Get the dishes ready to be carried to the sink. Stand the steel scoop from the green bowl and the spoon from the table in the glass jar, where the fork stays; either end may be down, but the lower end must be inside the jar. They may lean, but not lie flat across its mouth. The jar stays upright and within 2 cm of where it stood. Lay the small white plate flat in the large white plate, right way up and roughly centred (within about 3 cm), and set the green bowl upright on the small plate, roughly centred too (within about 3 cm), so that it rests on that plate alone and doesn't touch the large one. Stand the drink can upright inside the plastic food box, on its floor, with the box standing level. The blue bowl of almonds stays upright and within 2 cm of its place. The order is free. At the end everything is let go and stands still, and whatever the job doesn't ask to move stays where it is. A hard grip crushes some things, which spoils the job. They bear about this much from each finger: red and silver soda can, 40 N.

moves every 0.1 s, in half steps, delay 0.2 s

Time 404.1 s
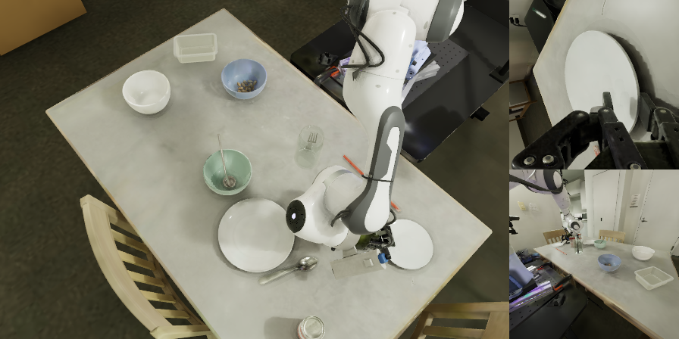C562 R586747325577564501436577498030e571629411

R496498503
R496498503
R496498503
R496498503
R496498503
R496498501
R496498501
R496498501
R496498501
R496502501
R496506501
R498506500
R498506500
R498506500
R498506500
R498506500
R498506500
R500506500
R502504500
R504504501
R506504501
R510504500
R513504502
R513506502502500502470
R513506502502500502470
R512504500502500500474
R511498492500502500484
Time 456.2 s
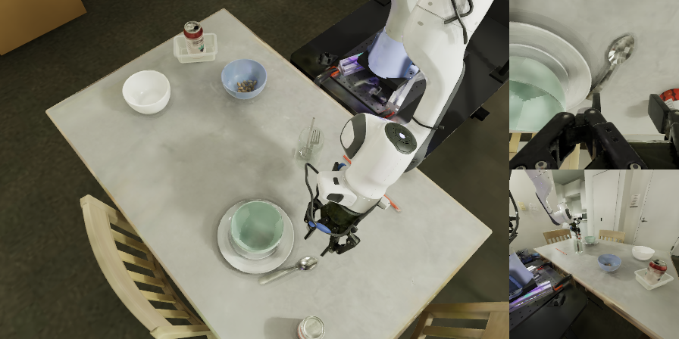C562 R534725316463587468566500425050e597602418

R485536497
R489522496
R493510495
R495504497
R498502498
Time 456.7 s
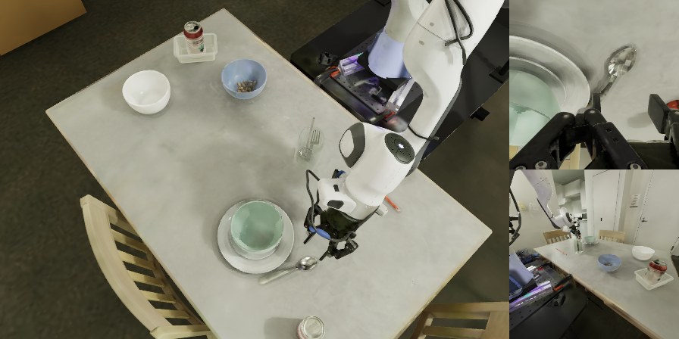C562 R533731316462587468565501424050e598606414

R498504500
R498504502
R498504502
R498504500
hold
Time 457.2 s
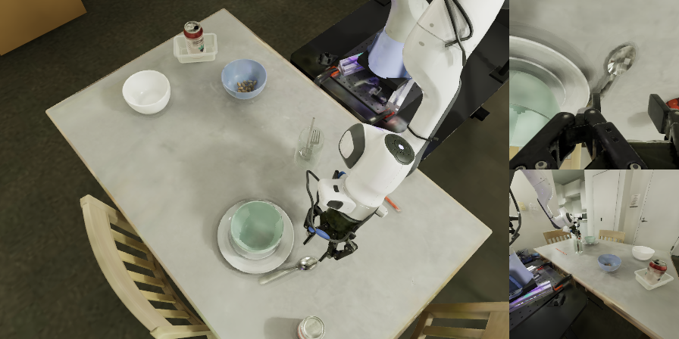C562 R532731316462587468564500423050e598606414

hold
hold
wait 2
R495510497500510500500
R492522491500522500500
R487542484500540500500
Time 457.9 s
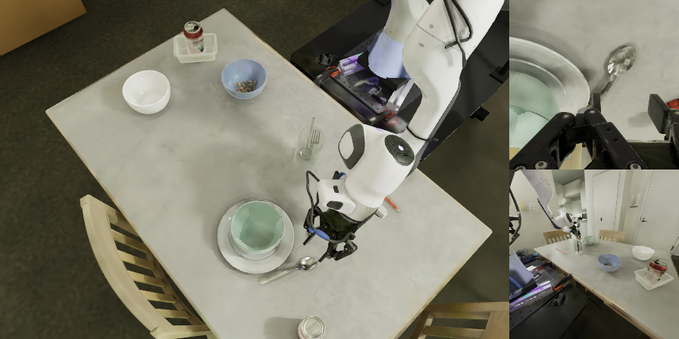C562 R532731316462587468563500423050e599607413

R487556476502552500500
R494562473502550500500
R498562472500544502500
R500558480500530502500
R498554488500518502500
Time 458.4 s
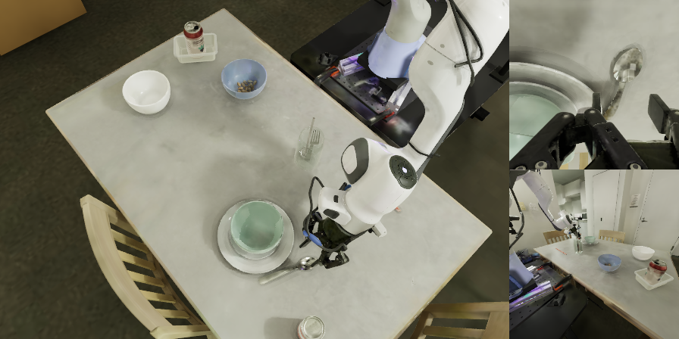C562 R530738314456587478543500410050e602615408

R497544495500510500500
R496534499502506500500
R500524498
R502518498
R504512497
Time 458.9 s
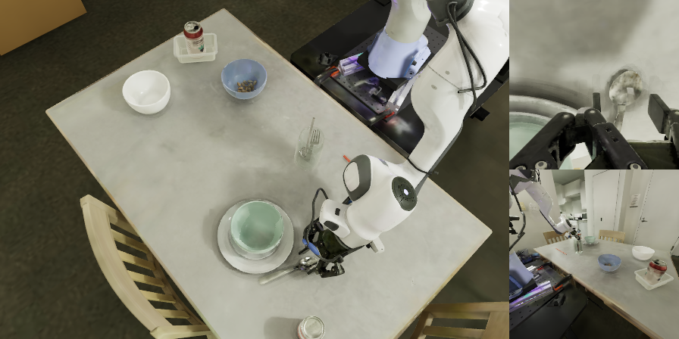C562 R529748312452586483535501407050e605624403

R504508499
R504504499
R504502501
R504502501
R504502501
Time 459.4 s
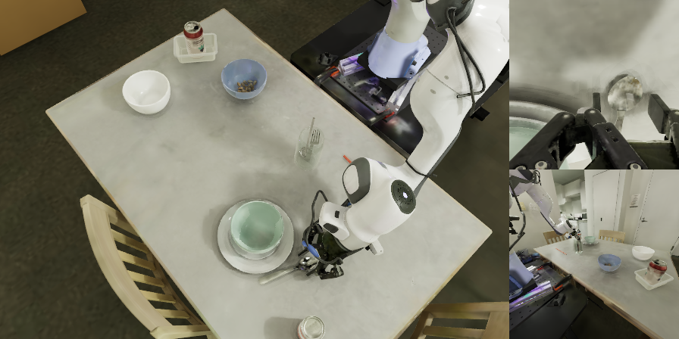C562 R529749312452586483536501407050e605625403

R504502501500502498460
R505502503502500498460
R505502503502498500460
R505500503502498500464
R502500502502498500469
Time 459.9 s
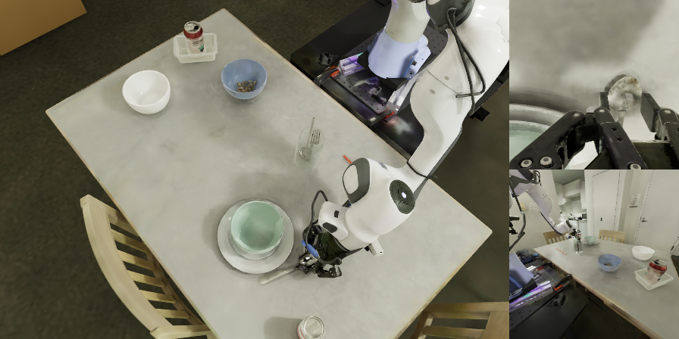C562 R529749312453586483533499406034e605626403

R503500504502500500469
R501500504502500500469
hold
hold
hold
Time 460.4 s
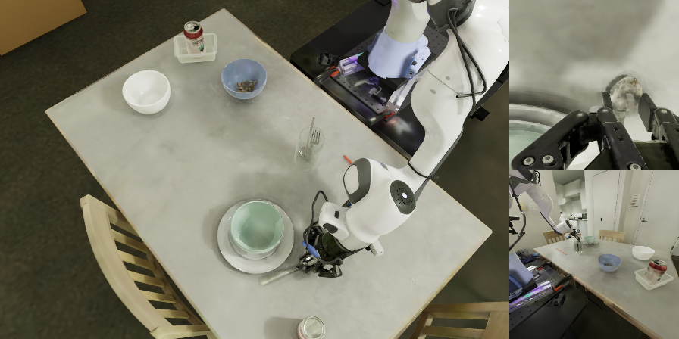C562 R529749312453587483534500406031e606625403

R500480502500502498490
R500460502497504496490
R501428504494508491490
R503400505491512487490
R505362515485520478490
R508336527481528469490
R511320545478534460490
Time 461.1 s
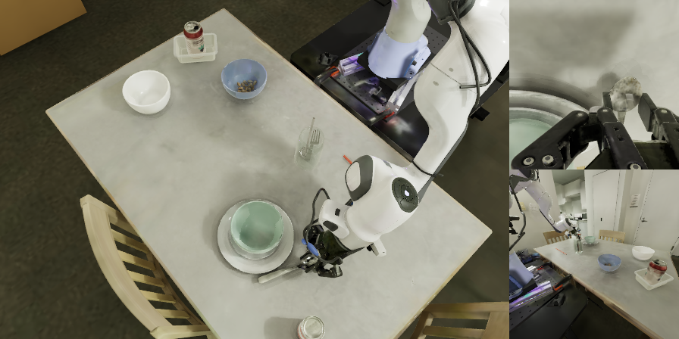C562 R529740311455588483528496404031e604618407

R515312556472538455490
R521310575469542449490
R526312589467546448490
R532322608464550444490
R532330620462552442490
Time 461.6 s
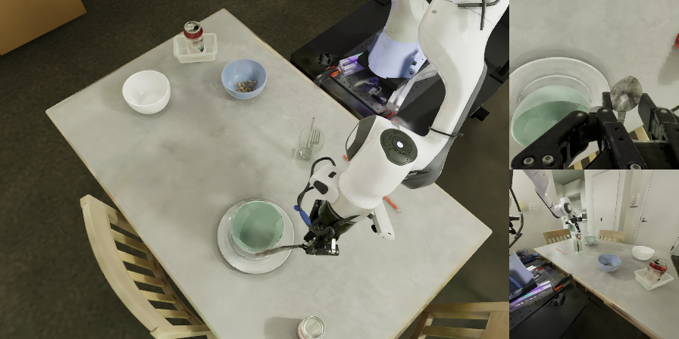C562 R528709317473594478499477403031e600598423

R532344630462554444490
R532356636463554446490
R530376627468550451490
R529394614471546457490
R523420591477538468490
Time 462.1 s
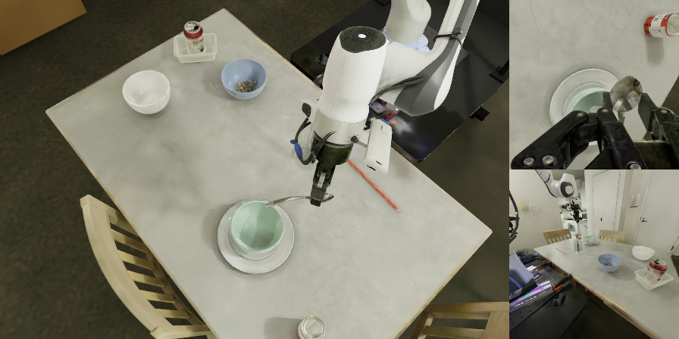C562 R531682336496593463459465416031e597580449

R516438570483532475490
R510462547489522486490
R502476530494516493490
R495486517495512497490
R492488512498510498490
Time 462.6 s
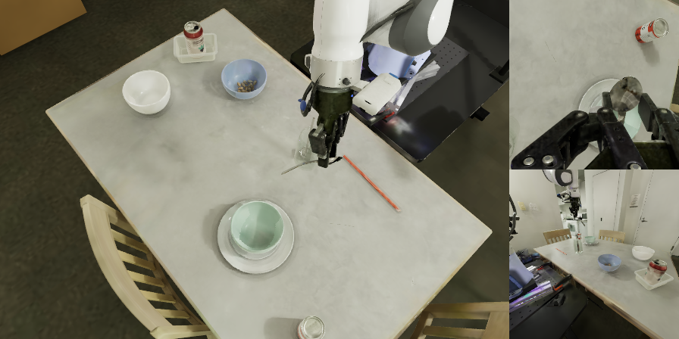C562 R535672347504589454443465426031e598575466

R489488508498510500490
R487486509498510500490
R487486509496508501490
R489490508498506502490
R493494506
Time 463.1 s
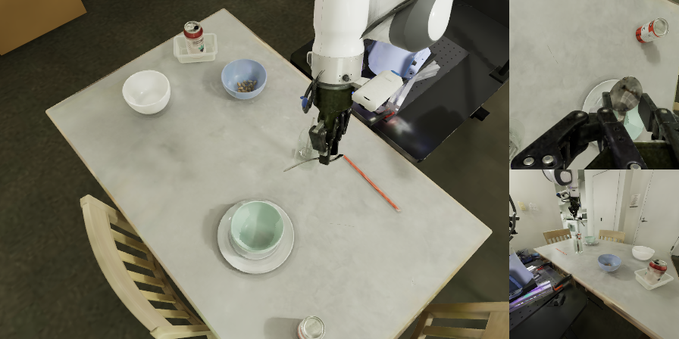C562 R535671348504588453440465428031e598574468

hold
hold
R498504498
R498504498
R496502499
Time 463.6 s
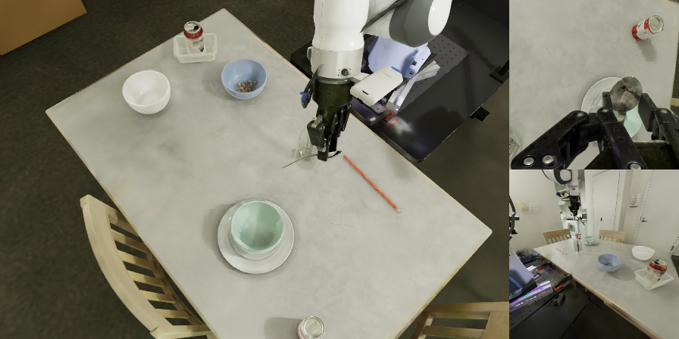C562 R534670349503588453439464430031e599574470

R496502499
hold
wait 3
R499482504
R500460512
R503436546
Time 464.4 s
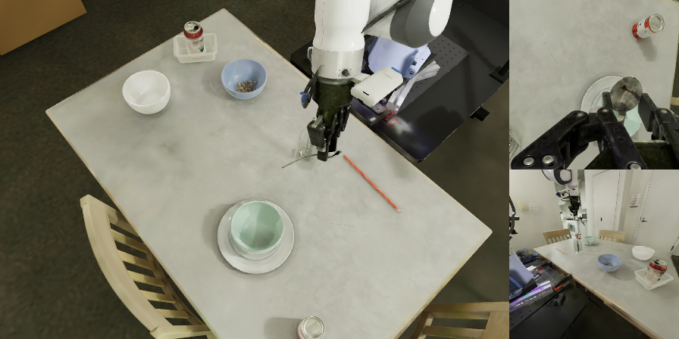C562 R534670349502588453439464429031e599574471

R512416581
R523410626491510484490
R534410658482522471490
R542422667473534458490
R549430661470540451490
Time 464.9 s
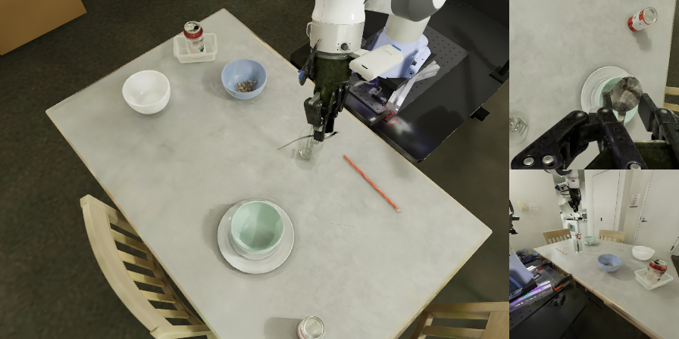C562 R531660358501588452436464433031e601574481

R552456634468538451490
R552478608468534453490
R549524580468536451490
R543562561465540448490
R535602540463544446490
